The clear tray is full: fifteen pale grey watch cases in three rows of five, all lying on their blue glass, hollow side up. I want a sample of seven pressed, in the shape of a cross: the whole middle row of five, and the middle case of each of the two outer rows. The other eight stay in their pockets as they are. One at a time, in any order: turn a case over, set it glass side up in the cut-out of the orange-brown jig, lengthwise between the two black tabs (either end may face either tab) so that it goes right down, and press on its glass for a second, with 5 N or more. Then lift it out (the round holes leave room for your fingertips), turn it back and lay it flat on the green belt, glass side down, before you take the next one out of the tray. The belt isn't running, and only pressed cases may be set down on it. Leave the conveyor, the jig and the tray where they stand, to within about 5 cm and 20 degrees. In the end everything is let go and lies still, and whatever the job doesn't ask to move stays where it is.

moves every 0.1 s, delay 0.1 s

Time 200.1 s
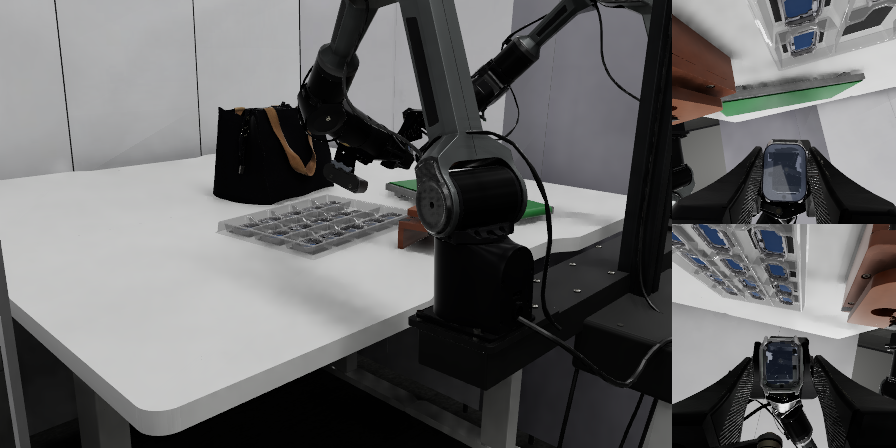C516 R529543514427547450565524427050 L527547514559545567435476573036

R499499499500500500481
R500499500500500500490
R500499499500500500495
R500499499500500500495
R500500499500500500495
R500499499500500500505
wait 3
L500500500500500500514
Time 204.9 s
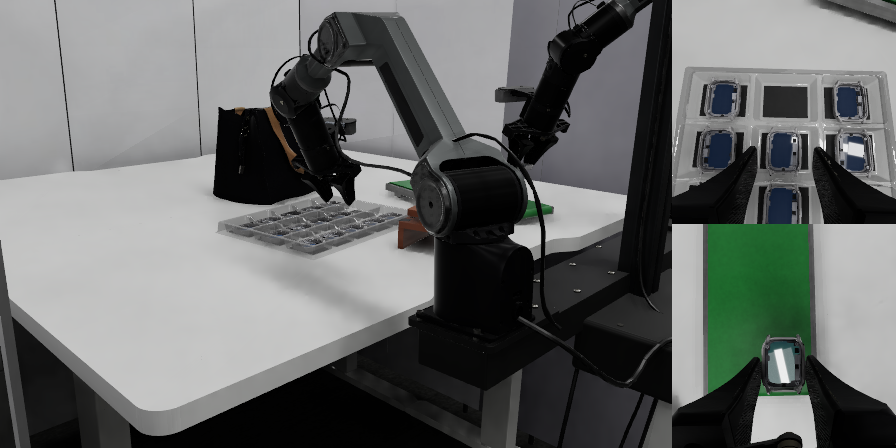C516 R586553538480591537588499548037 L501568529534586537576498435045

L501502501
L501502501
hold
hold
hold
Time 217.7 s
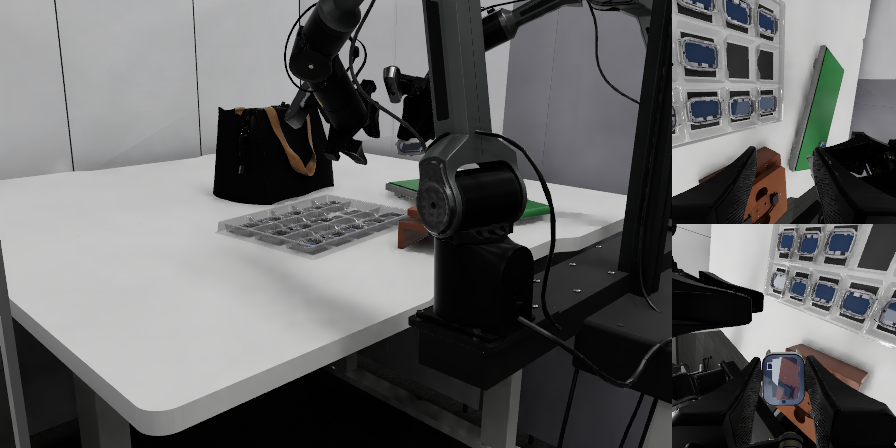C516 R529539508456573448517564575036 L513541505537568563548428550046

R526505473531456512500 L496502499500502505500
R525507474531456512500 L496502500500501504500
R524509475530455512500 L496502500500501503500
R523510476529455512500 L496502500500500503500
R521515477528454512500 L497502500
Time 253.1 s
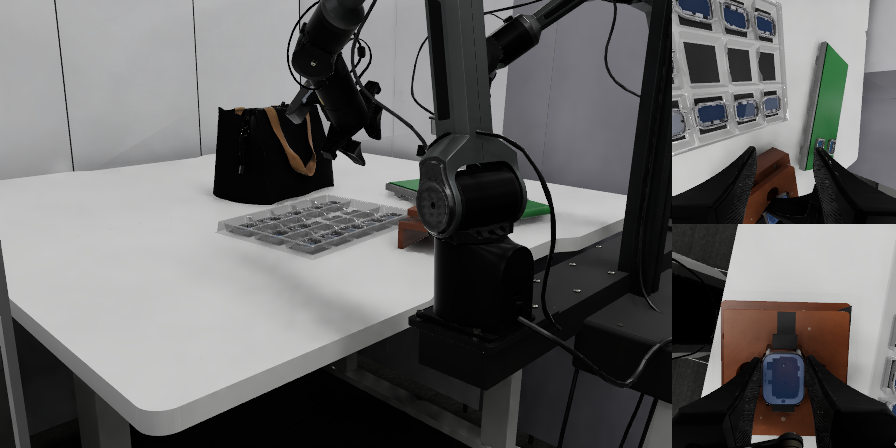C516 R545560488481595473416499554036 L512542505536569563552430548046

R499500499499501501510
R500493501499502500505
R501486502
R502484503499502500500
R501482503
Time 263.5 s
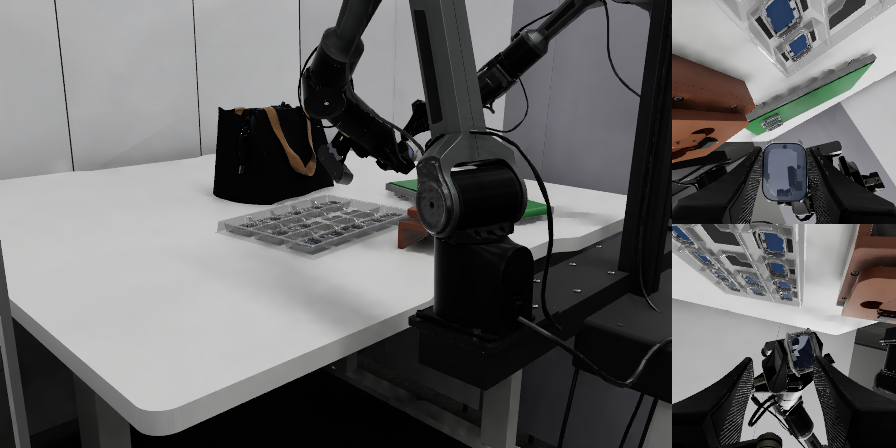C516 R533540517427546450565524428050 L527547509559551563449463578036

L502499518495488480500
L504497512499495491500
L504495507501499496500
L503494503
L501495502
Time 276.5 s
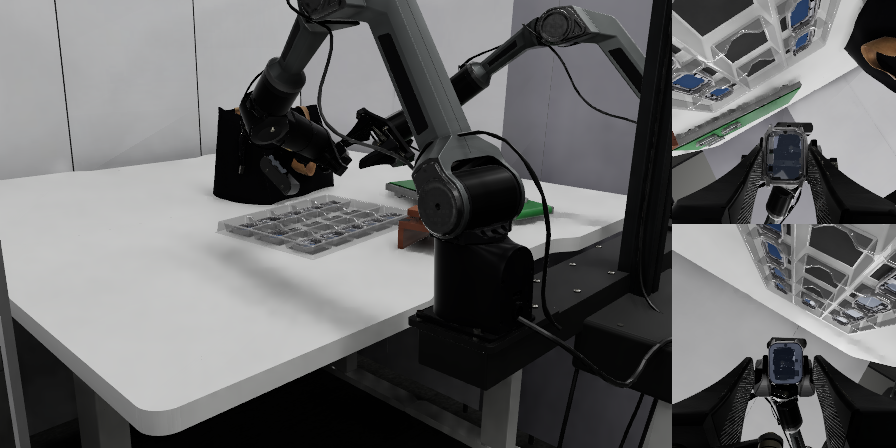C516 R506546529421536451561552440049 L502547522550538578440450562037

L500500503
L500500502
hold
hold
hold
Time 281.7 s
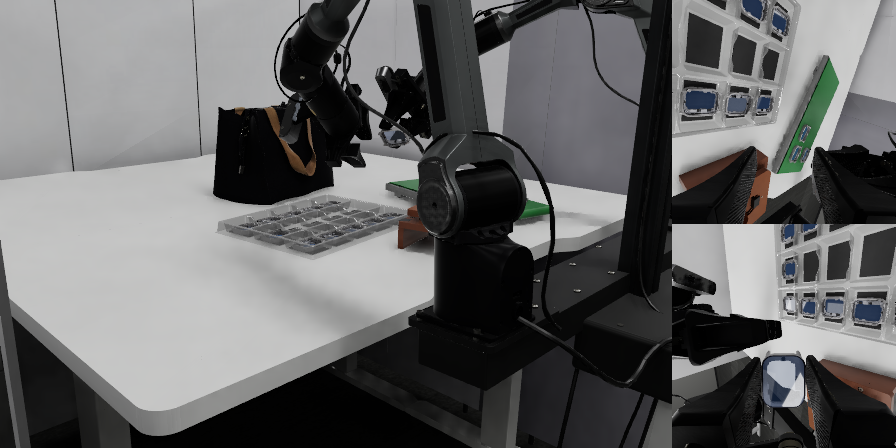C516 R523536511446566448535574558036 L512543507540566564535425556046

R529507474535459512500 L501497494504510518500
R529509474534458511500 L498498497502505511500
R528512475533457510500 L496498499501502506500
R528513475532457510500 L496498500501501504500
R527516476530456509500 L496497501502500503500
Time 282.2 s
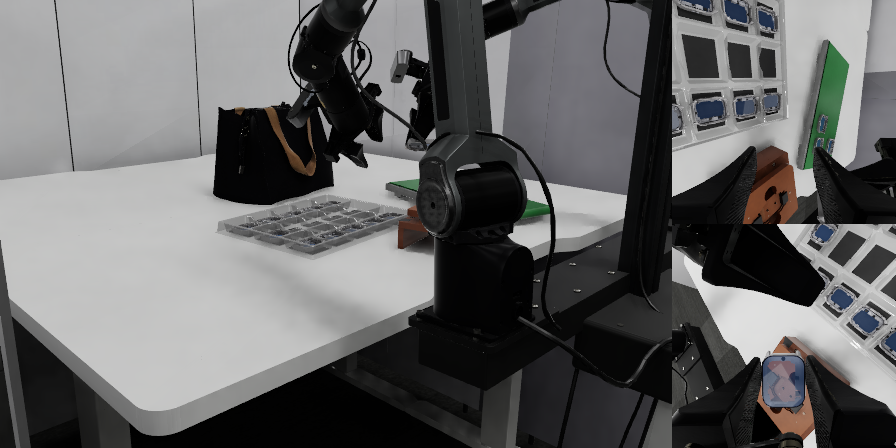C516 R533538499462581456481540590036 L513543505537569562550429550046

R525518478529455509500 L496497501502500503500
R524523479528454507500 L496497501502500503500
R523526479528454507500 L497498501
R519531484522462506500 L498499501
R514534489517470505500
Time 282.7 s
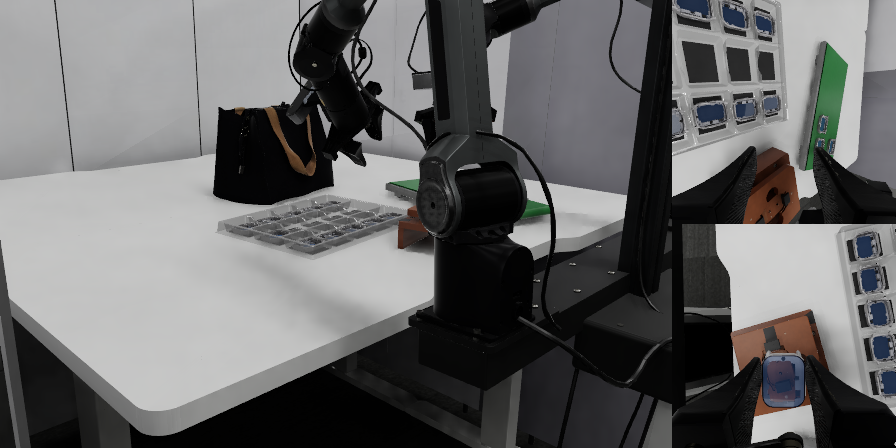C516 R543547489479592468427506568036 L513542505536569563552429548046

R507530496510483503500
R503526500505491501500
R502518502502497500500
R502511502
R502507501
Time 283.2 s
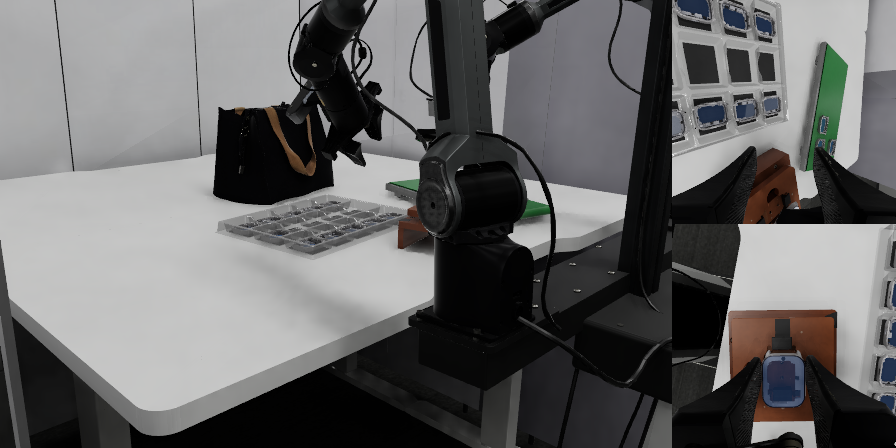C516 R544554488480594473418499557036 L512542505535569563552430548046

R502506501
R502506501
R502506501
R502505501
R501503501
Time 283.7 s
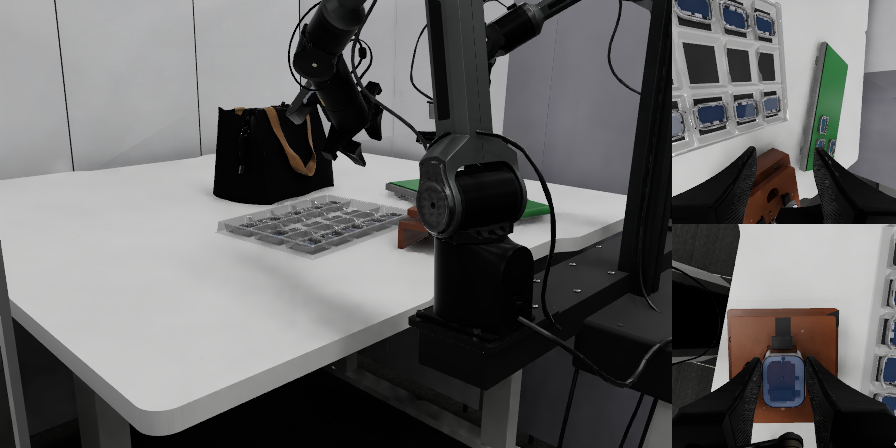C516 R545555488481594473417499556036 L512542505535569563552430548046

hold
hold
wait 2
R500505500
R499510501499501501500
R499513501
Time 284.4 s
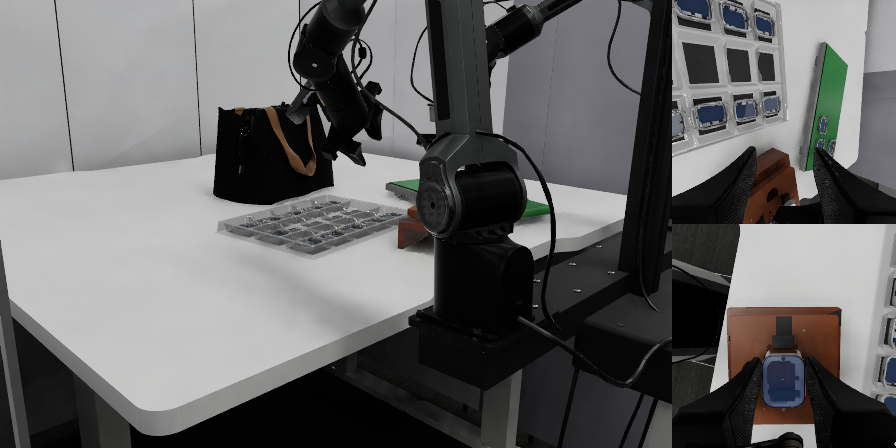C516 R545557488481594473417499556036 L512542505535569563552429548046

R499513500
R499510501
R500507501
R500504501
hold
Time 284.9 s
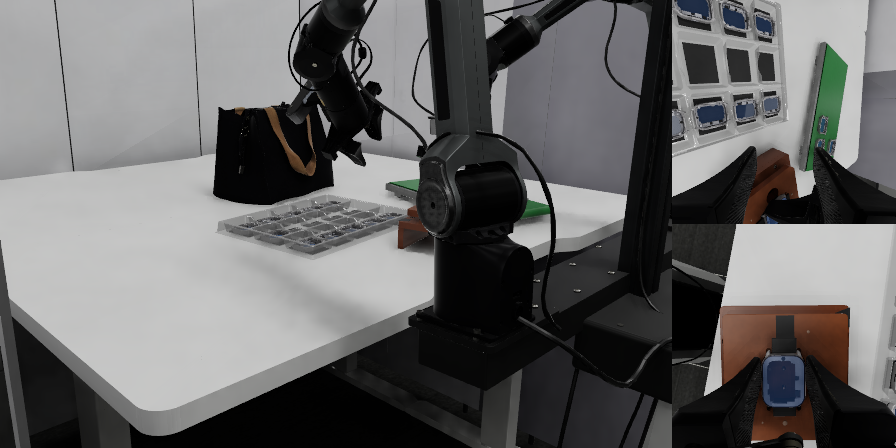C516 R545561488480594472417499556036 L512542505535569563552429548046

hold
hold
R500500501500500500514
R499499501500500500510
R500492501500500500505
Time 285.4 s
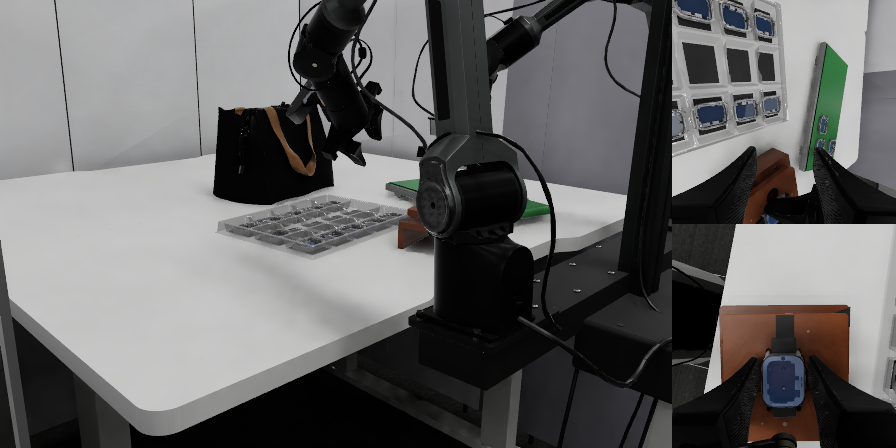C516 R545561488480594472418499557047 L512542505535569563552429548046

R501485501
R502483501
R501481501
R501485501
R500489501
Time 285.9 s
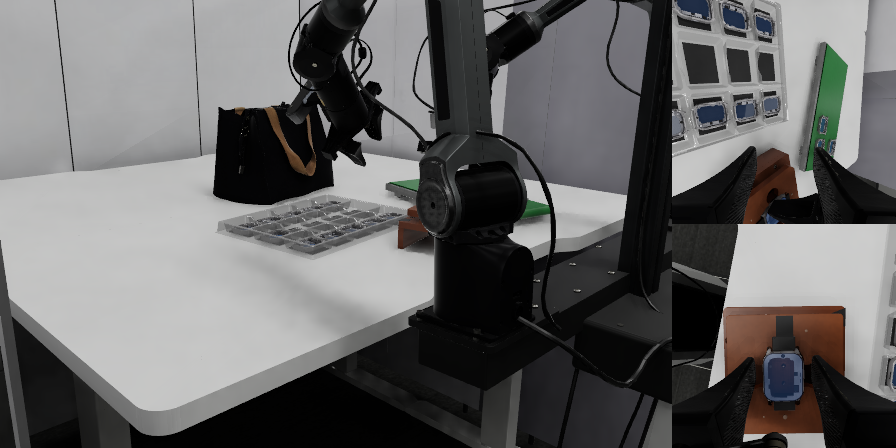C516 R545558488479594471418499557046 L512542505535569563552429548046

R500496501501499500462
R500502501501499500462
R500508501501499500476
R500514501501499500495
R501516501
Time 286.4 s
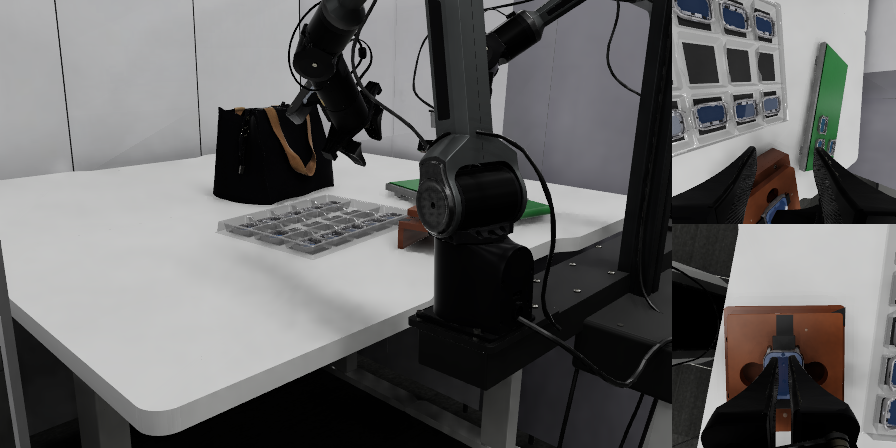C516 R545559488480594472417499556006 L512542505535569563552429548046

R500514500
R500513500
R500513501
R500513501
R500513501
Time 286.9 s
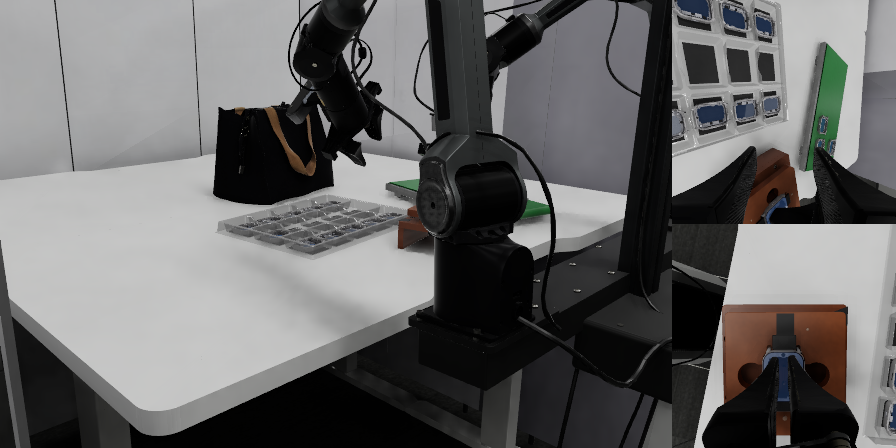C516 R545559488479593471417499556006 L512542505535569563552429548046

R500513501
R500513501
R500513501
R500513501
R500512501
R500513501
R500513501
R500513501
R500513501
R500513502
R500513501
R500513501
R500513501
R500513501
R500513501
R500513501
R500508501
R500504501
R500493501
R500483502
R499474509498509498500
R498465517495516497500
R497467527488529494540 L504502498500504504500
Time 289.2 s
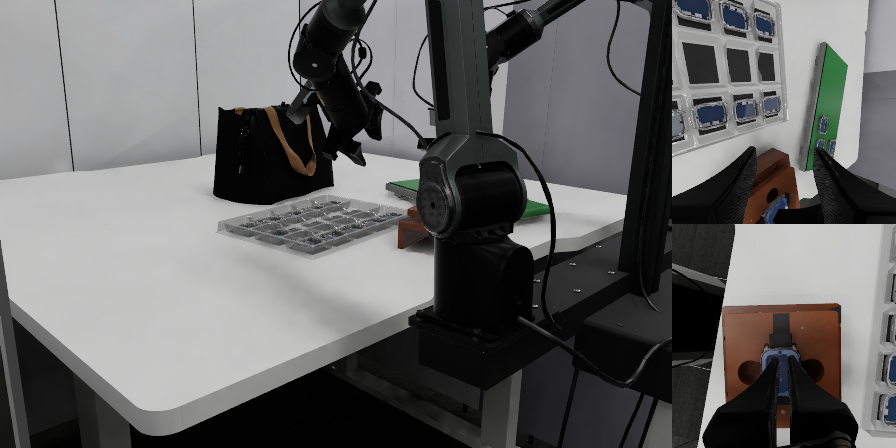C516 R545555490478593472422501562006 L512542505535569563552429548046

R496473534483539492540 L508503496500507508500
R495481533479545490531 L513505492501517519500
R494485530477546490511 L518507488502525528500
R493487524475546490500 L522506485502532534500
R492489521474545489500 L523504484502535535500
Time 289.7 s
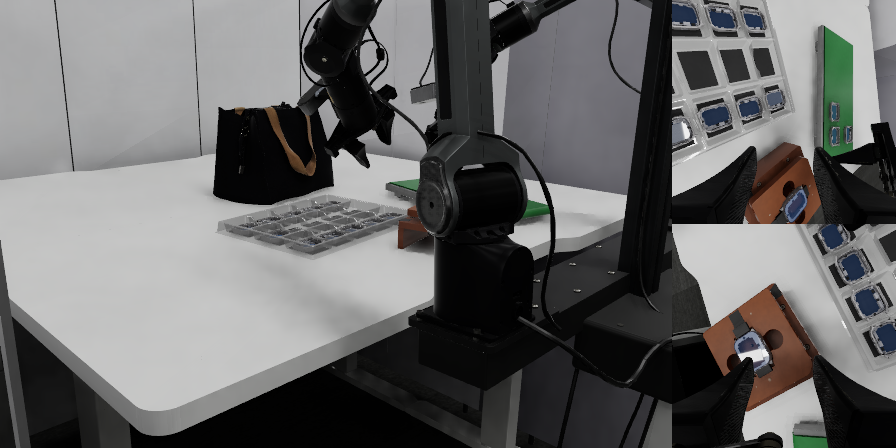C516 R542549505469588464471527592049 L517543502531575558577444532046

R493492516472544488500 L529503485503537534500
R494495513470543487500 L534503486503539532500
R494497509469542486500 L544505487504540530500
R494498506468541486500 L549506489505541528500
R495498503466540485500 L553512491506539524500
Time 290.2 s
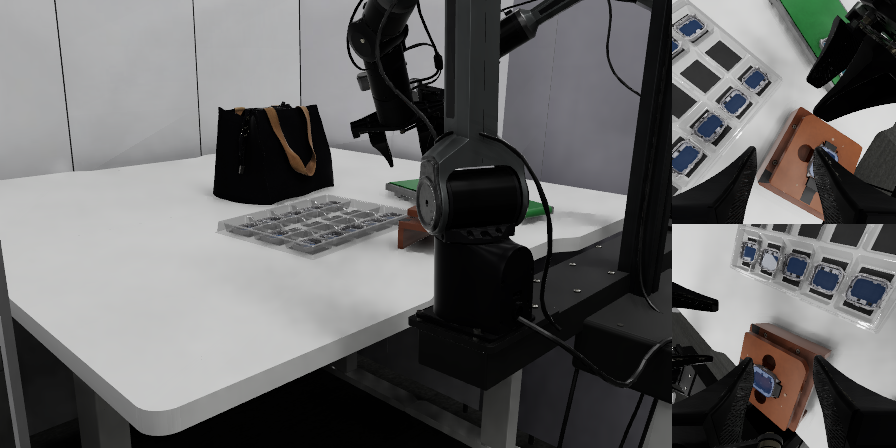C516 R538548512455577455539562568049 L534544495527585546595484474046

R494497502465539484500 L555516493506538520500
R493496500464538484500 L541522495505528514500
R493495498464537484500 L528527498503518509500
R493493498463535484500 L512528499501509505500
R493491500462535483500 L506525501500503502500
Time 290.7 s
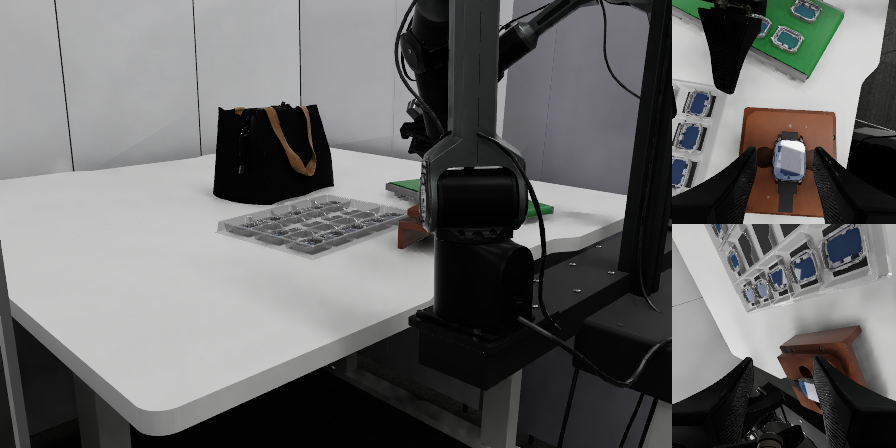C516 R536547514444566449572569510049 L547551493528586543584500445046

R494490502467528486500 L503516501
R496490501472522489500 L503509501
R498492498482512494500 L503505500
R500494496490505497500 L503505500
R501496495495500499500 L503505500
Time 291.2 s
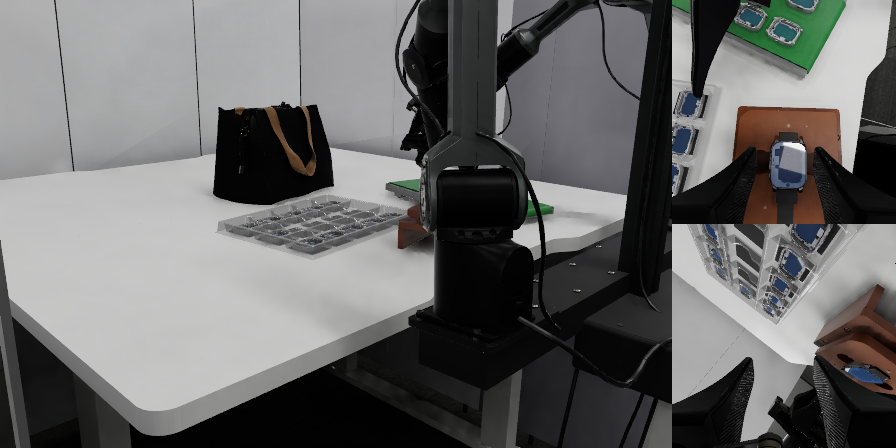C516 R533545516436558449576555466049 L547554493527586543584501445046

R502497494496498500500 L503505500
R502497494497498500500 L502504500
R502496494497498500500 L501502500
R502497495
R501498497
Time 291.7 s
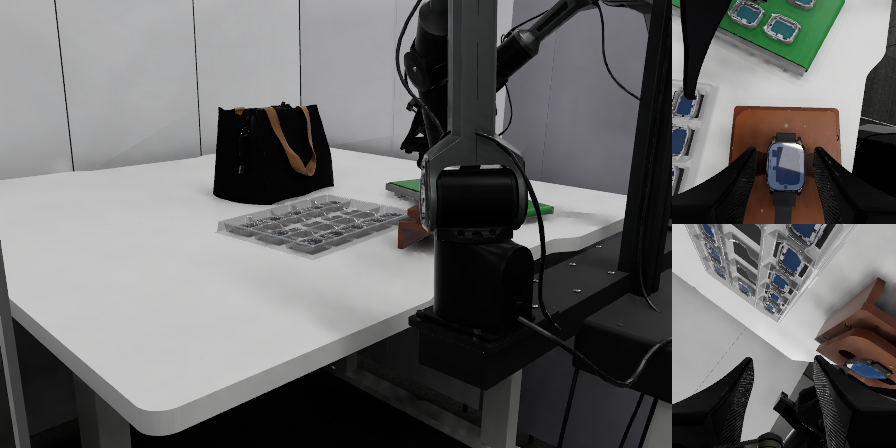C516 R534545515437557447577554466049 L548555493528586542583501445046

R501498498
hold
hold
hold
L500505500
L499510500
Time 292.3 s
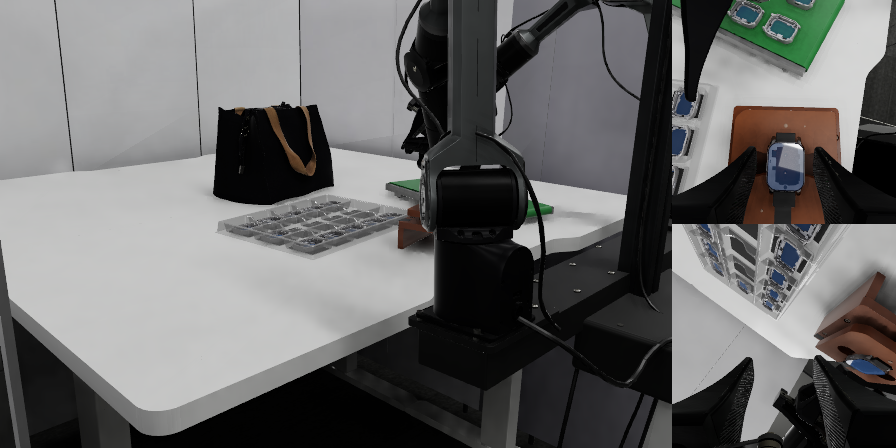C516 R534545515437556447577554466049 L548556493528586543583501445046

L499514500
L499515500
L499512500
L499509500
L498505499
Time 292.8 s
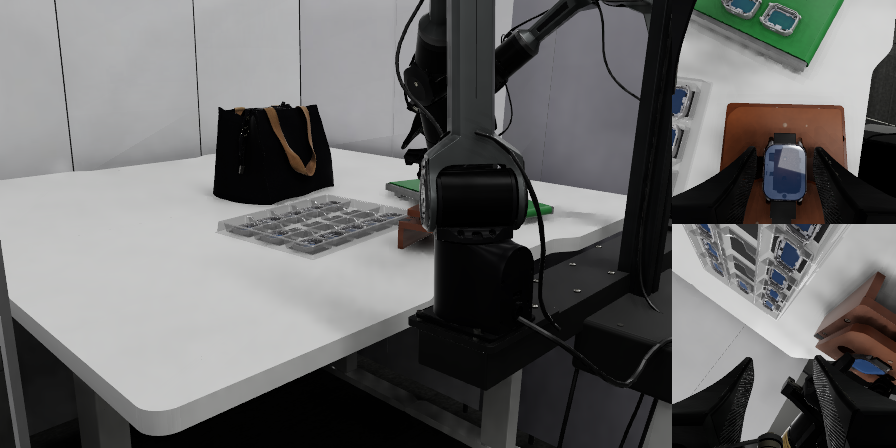C516 R534545515437556447577554466049 L548561493528586543583500445046

L499502499
L499501499
L498501499
L498501499
hold
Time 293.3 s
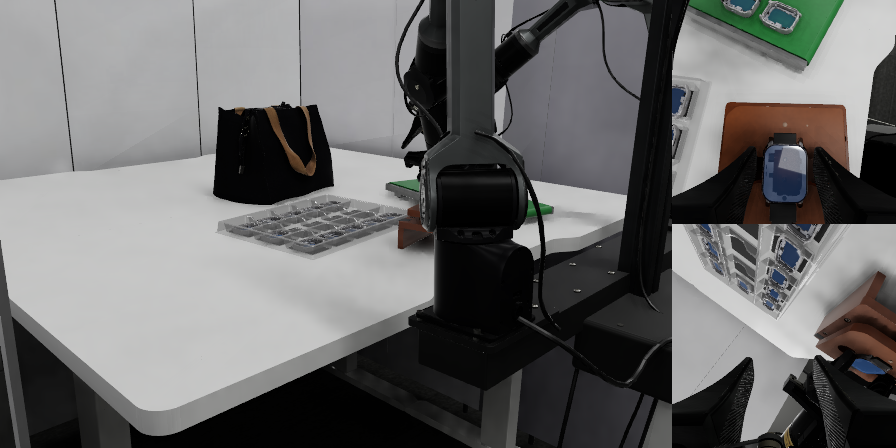C516 R534544515437556447577554466049 L548561493528586543583501444046

hold
hold
hold
R500499501497503499500 L500500500500500500484
R500497502493506497500 L500500500500500500485
R502491506485514494500 L500495500500500500492
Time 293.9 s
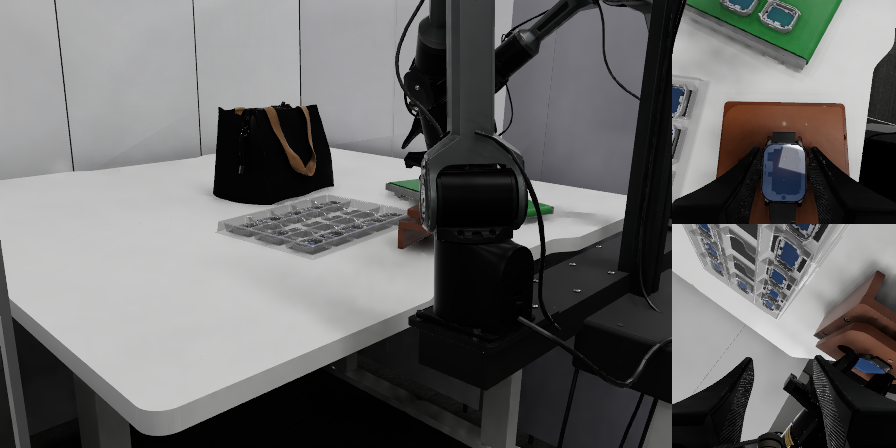C516 R534544515436556447577553463049 L548561493528586542583501444036

R505486510478519492500 L500491500500500500495
R503484509474522491500 L499480501499497498495
R500485507472522491500 L498469502499495496495
R495492501481515494500 L493466505494482487505
R492498498489509497500 L487470506490470479500
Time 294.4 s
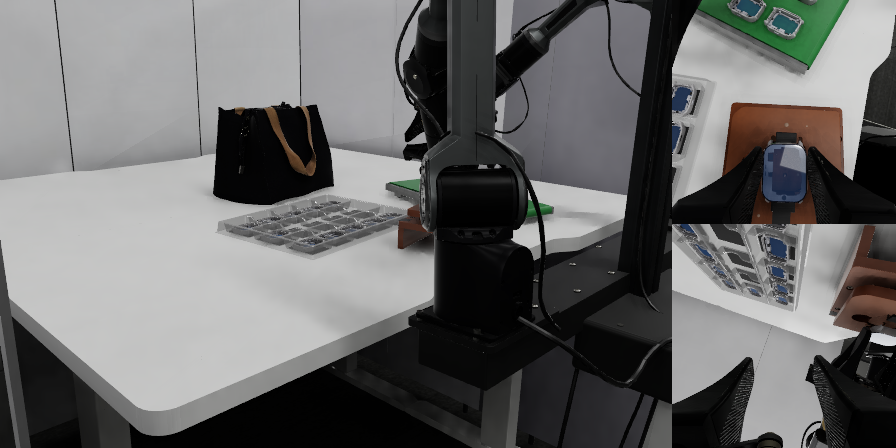C516 R535540518428547449567527430049 L547555493529586542587495450036

R494501498496503499500 L484477507487462472500
R496502499 L484480508486460470500
R497504500 L485482509485459468500
R497504500 L486485510485460467500
R498504500 L486489510484461466500
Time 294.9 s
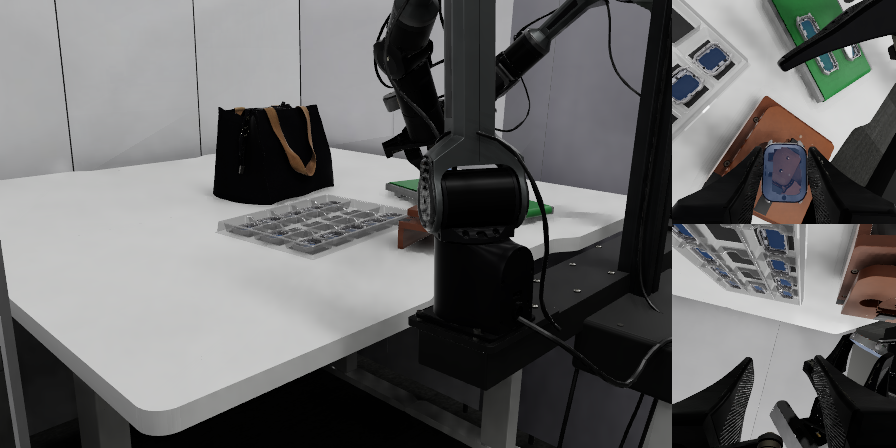C516 R534539517427545450565525428049 L540549497537582543589456507036

R498504501 L487491510484461465500
R498503501 L487491510484462464500
R498502501 L487491511484463463500
R498501501 L487491512484465462500
L488492512484465462500
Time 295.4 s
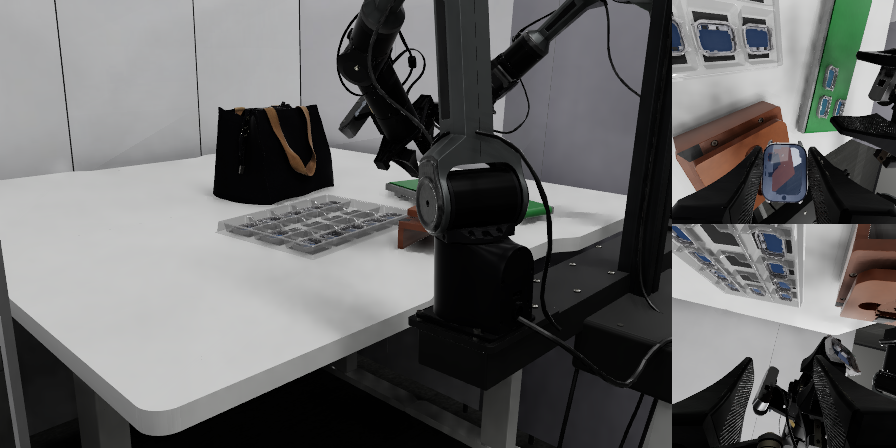C516 R534540517427546450565524428049 L534547501548573549542432560036

L488492513484467461500
R499498501 L488492513484467460500
L489493515484469459500
L489493516485469458500
L492495519485471457500
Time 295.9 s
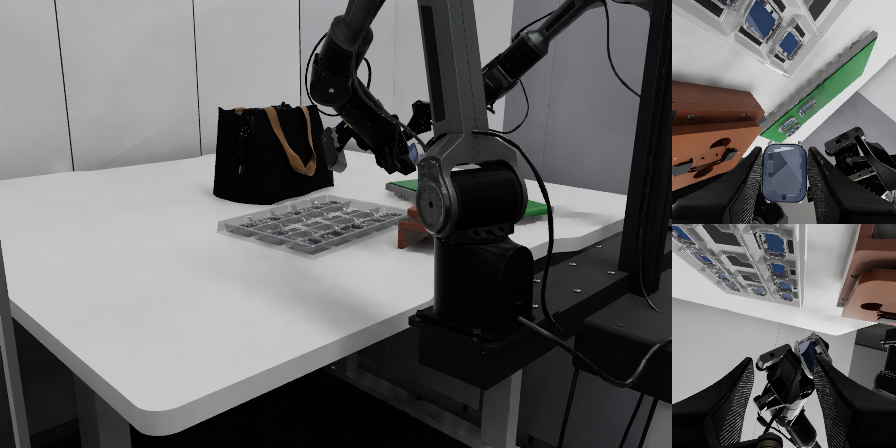C516 R533540517427546450565524428049 L528546506557558558473446580036

L494497522485472457500
L501499520490481468500
L506499518495489480500
L506497512499496491500
L507495507501500496500
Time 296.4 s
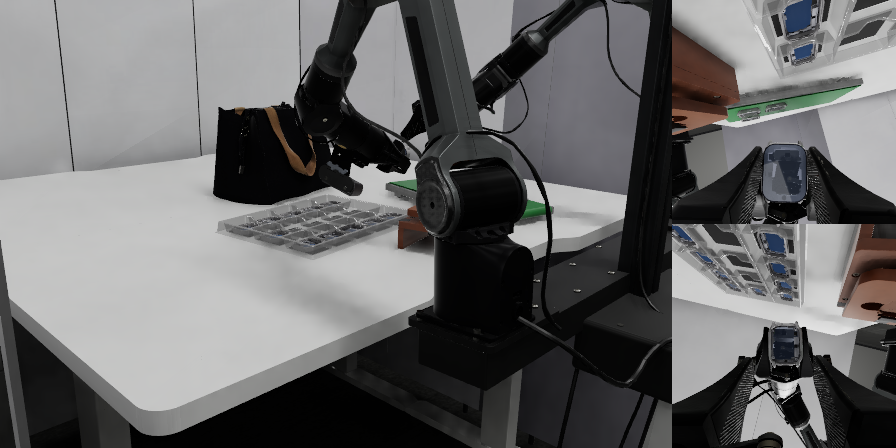C516 R533540517427546450565524428049 L526548513558546567435476572036

L506494504
L505495503
L505495502
L505495502
L505495502
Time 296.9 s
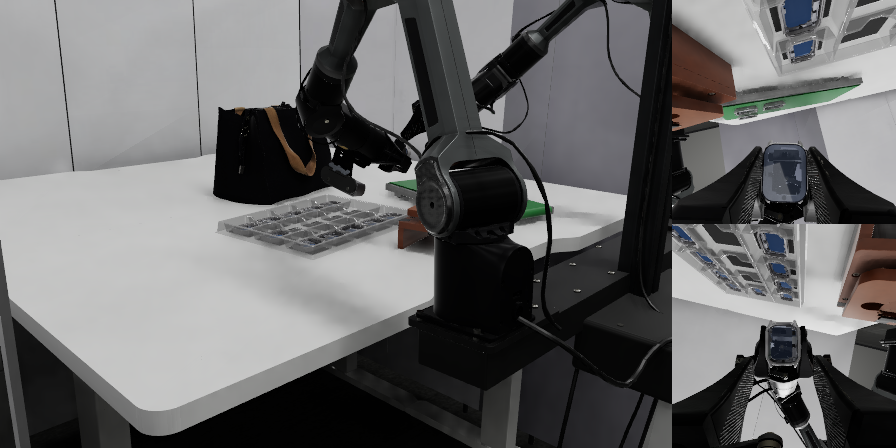C516 R533540517427546450565524428049 L526548513558545567435476572036

L504496501
L503498500
hold
hold
hold
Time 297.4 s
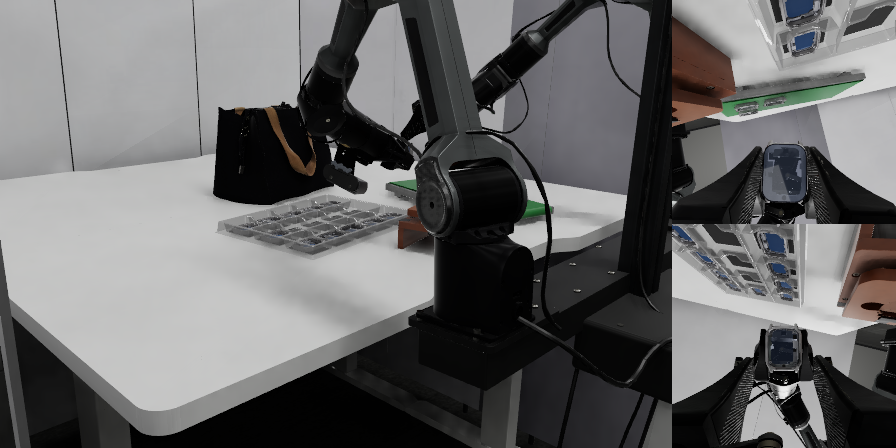C516 R533540517427546450565525428049 L527547514560544567436476573036

hold
R495501496
R490503493
R487505490
R486508490
R489508493
R492508495
R495505498
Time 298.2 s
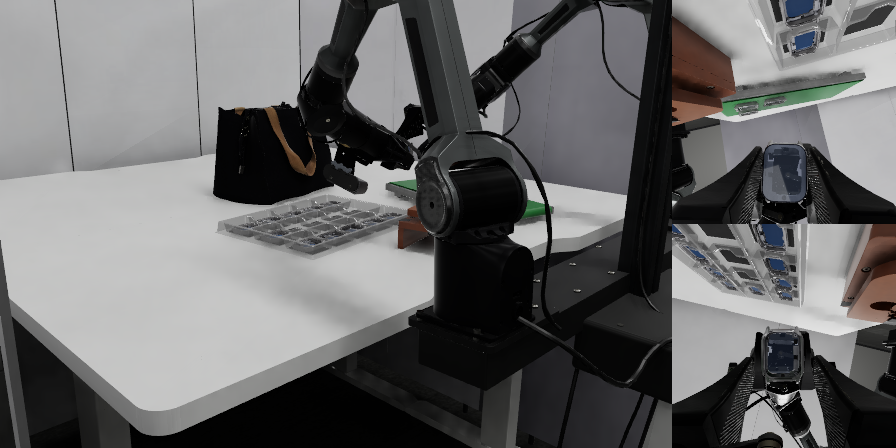C516 R529542514427546449565524428049 L527547514560544567436476573036

R497503499
R498502499
R498502499
R499502500
R499502500
R499502500500500500481
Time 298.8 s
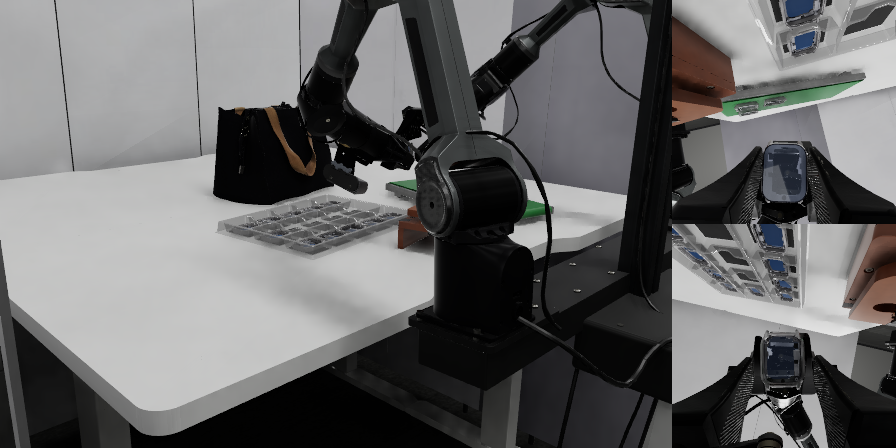C516 R528542514427546450565524428049 L527547514560544567436476573036

R499501500500500500481
R500500499500500500490
R500500499500500500495
R500500499500500500495
R500500500500500500495
R500500499500500500505
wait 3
L500500500500500500514
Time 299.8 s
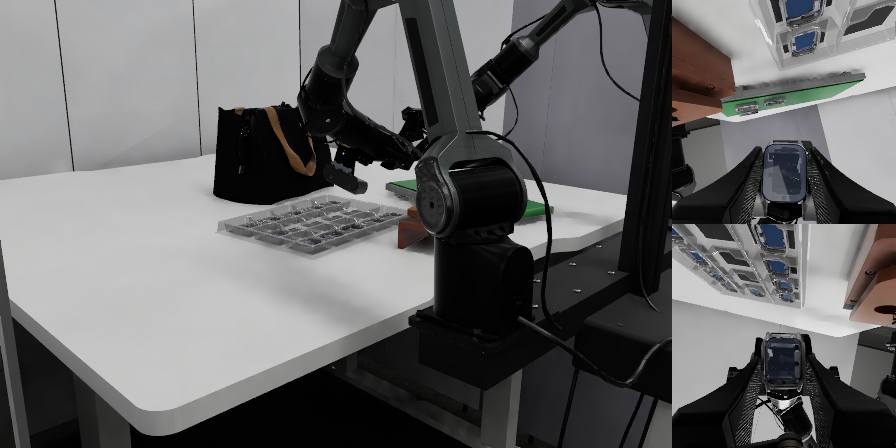C516 R528543514427546450565524428037 L527547514560544567436476573036

L500500500500500500509
hold
hold
R501500502
R501500502
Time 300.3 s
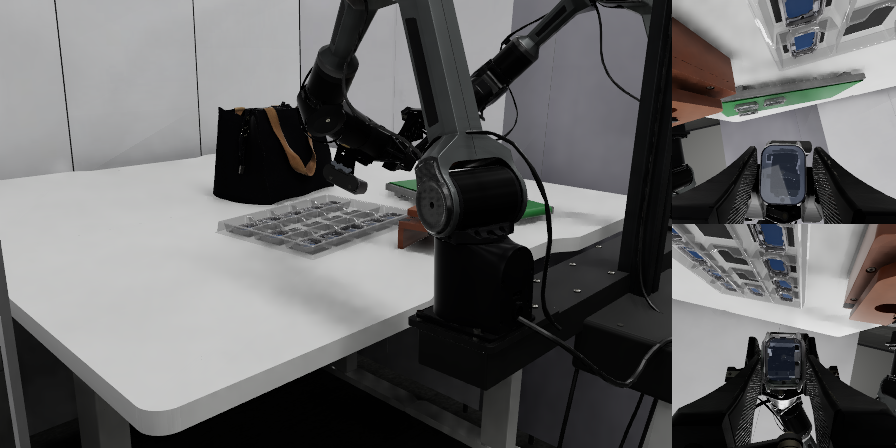C516 R528543513427546450565524428037 L527547514560544567436476573045

hold
R504499503 L497498497
R507497505 L495496494
R518495513505498499500 L488492486503504505500
R529493519511495497500 L481488480506507510500
R540497526523490494500 L477490480513515522500
R546503530533487491500 L479495483519523531500
R547509531539484488500 L480499488523528538500
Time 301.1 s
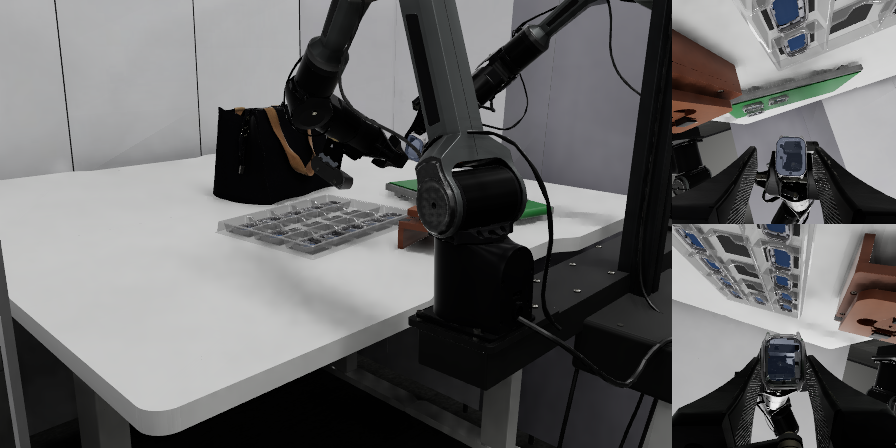C516 R538541521433559455571535439037 L522545508561546564451459577045

R545513534543484487500 L479501491525530540500
R542514537543484486500 L477504492525530540500
R540514538544484487500 L475506493524531540500
R539515538543483486500 L471509493523531539500
R538515536543481486500 L470510493523532539500
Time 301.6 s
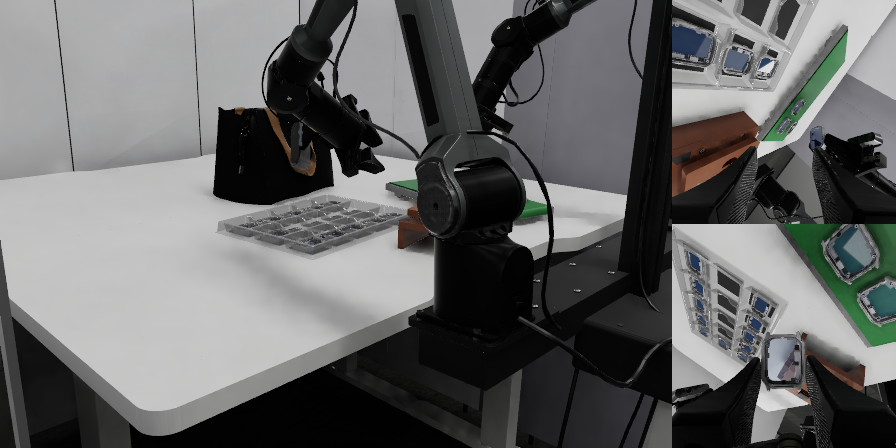C516 R556546533455588483589542483037 L515545506561556556514423563045

R538517535541479485500 L468511493522533538500
R537517535541478485500 L466511492522533538500
R535518534538477485500 L464512492521534538500
R533519534536476485500 L462513491520534538500
R527522530530477488500 L459515491519535538500
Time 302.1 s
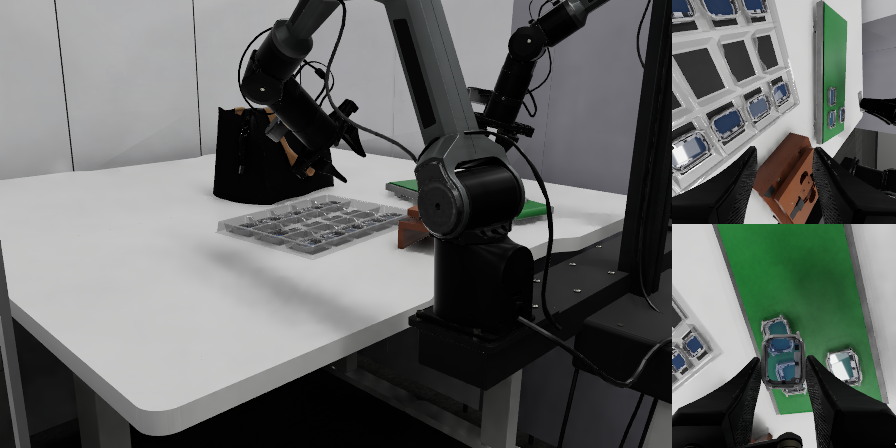C516 R572555546477595521594516529037 L503549503555568548570431518045

R522525526525479490500 L457516490518536538500
R511527516516486495500 L453517490516537537500
R503530508508492498500 L451518490515537537500
R498526503503497500500 L448521488513537536500
R497521501 L446525487512537535500
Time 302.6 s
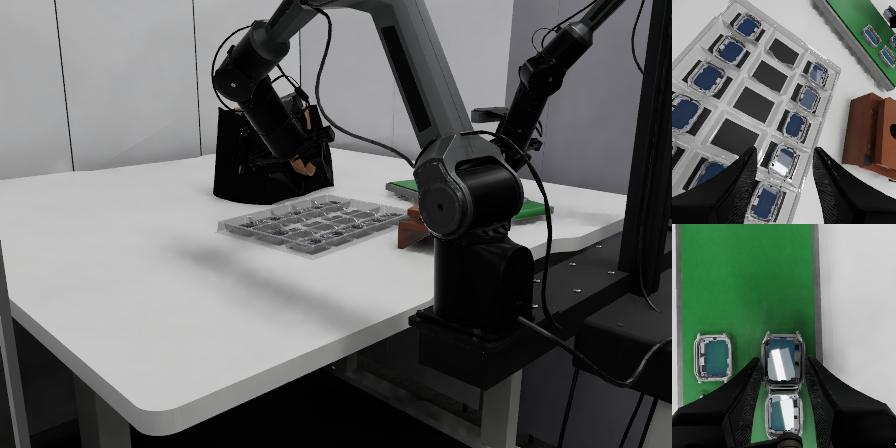C516 R578566552481591537588499547037 L487556500543580541588472461045

R498512500 L453530490509529528500
R499506499 L461533493507521521500
R499503499 L474529496504511513500
R500502499 L483523498502504508500
R500502499 L488513499501501505500
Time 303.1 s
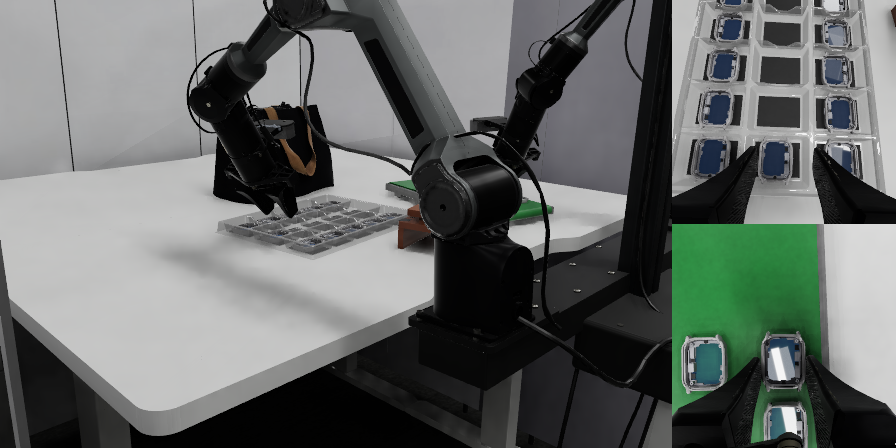C516 R578568552481591537589500547037 L476568498535585538576497435045

R500502499 L491507499501499503500
L493504498
L493503498
L493502499
L492502499
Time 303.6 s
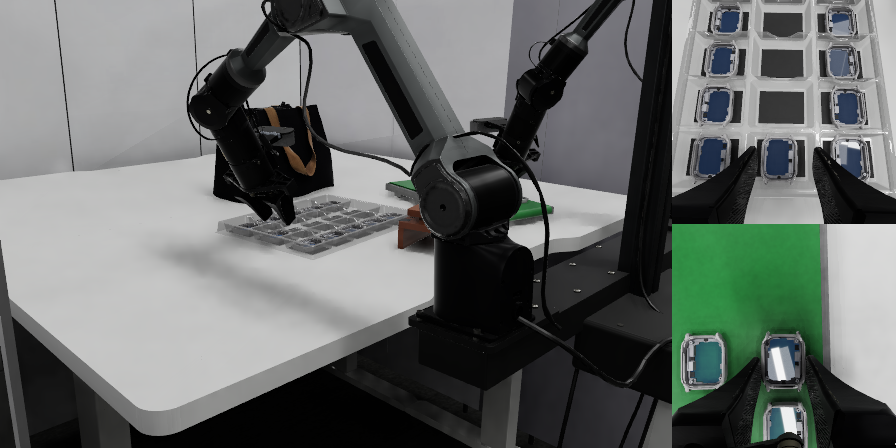C516 R578569552480591537588500548037 L475569497534586538576499435045

L494501499
L496501499
hold
hold
hold
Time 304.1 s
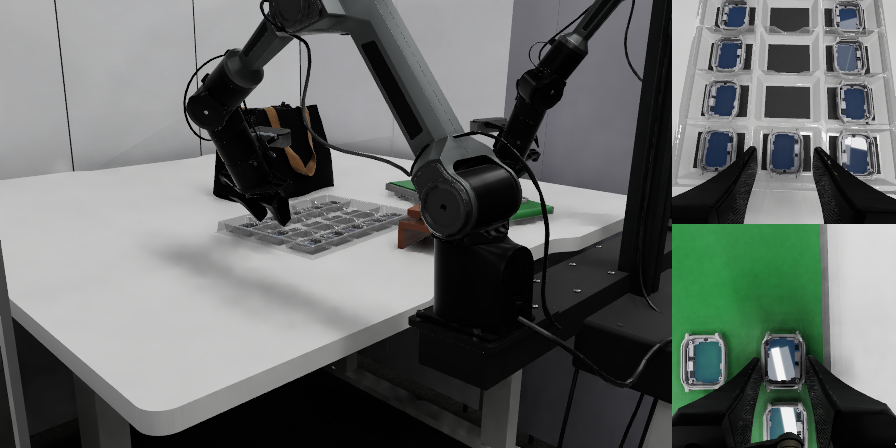C516 R578569552480591537588499548037 L474569497533586539577500436045

hold
R500499500500500500514 L501505500
R500498500500500500508 L502510500500501500500
R500491500 L502515500
R500484500 L502516500
R500477500 L501514501
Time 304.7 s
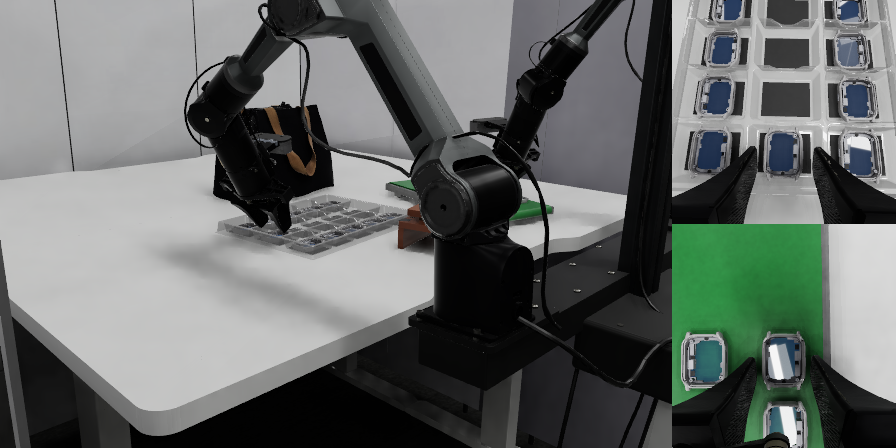C516 R578568551480591536587500549045 L474573497533586539576500435045

R499472502 L500511501
R499475502 L500507502
R499479501 L499504503
R499486501 L500501502
R498490501
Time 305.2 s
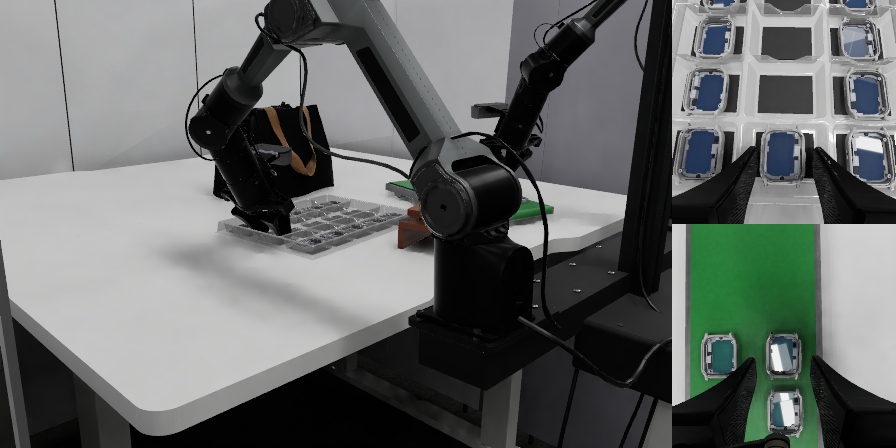C516 R578561552480591537588500548045 L474576497533586539576500435045

R498493501
R498493501
R498493501
R498493501
R498495501
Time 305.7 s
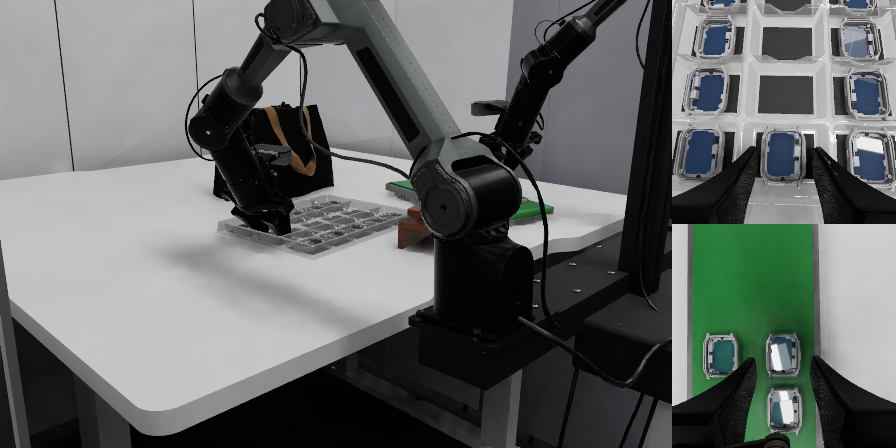C516 R578560552480591537588500548045 L474576497533586539576500435045

R498497500
hold
hold
hold
hold
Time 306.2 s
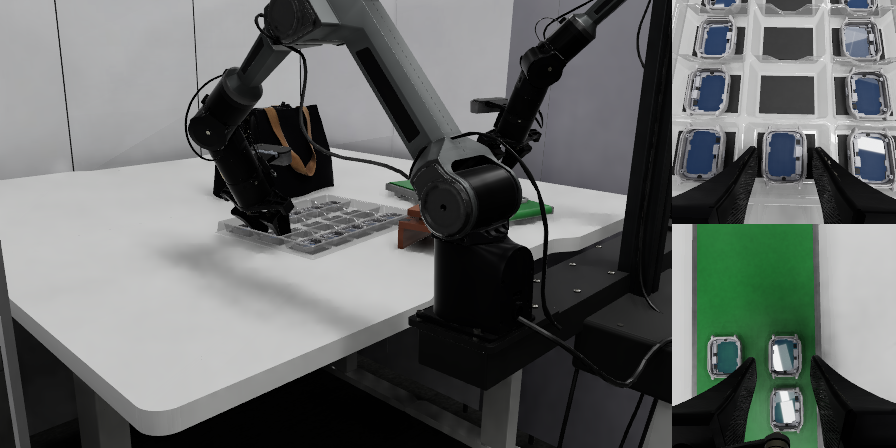C516 R578559552480591537588500548045 L474576497533586539576500435045

R494499498498502502505 L499500500499500501486
R488498496495504503505 L499500500499500501486
R471495491487510507500 L500496500500500500492
R458494485479516510500 L500491500500500500494
R449492480471519512500 L501480500499497498494
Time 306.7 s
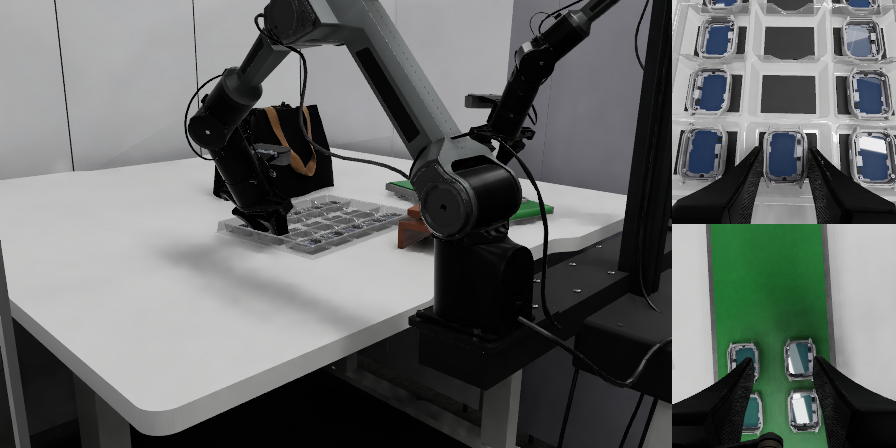C516 R569556551476592530592511539049 L474576497533586539576500435037

R446492478466520513500 L502469501499494496494
R445491478463519514500 L507462505498482487504
R445491479461518515500 L512461508497470479500
R446490481460516517500 L516466511495462471500
R446490481459514518500 L518469513494459467500
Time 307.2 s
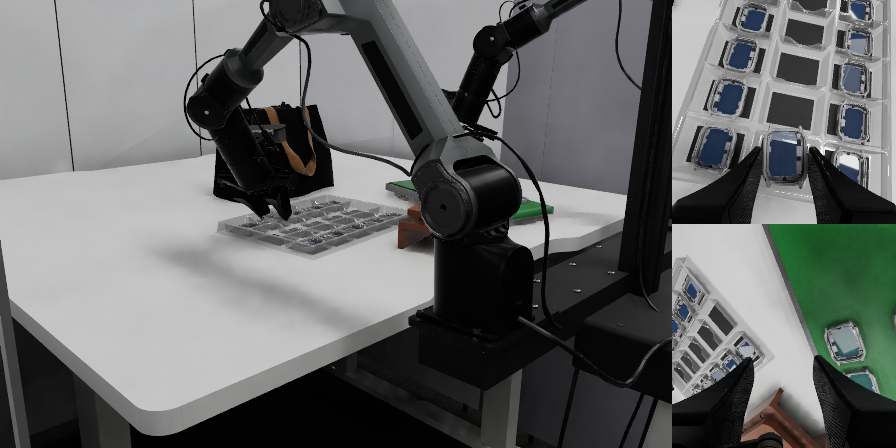C516 R546551542459591492591541500049 L476566500536582544589483458037

R445489481459512519500 L519473513493460464500
R444488481459511520500 L520475512493461463500
R443488481459509521500 L520476513492462462500
R442488482460509522500 L519477513491463461500
R443491482465508520500 L519477514490464460500
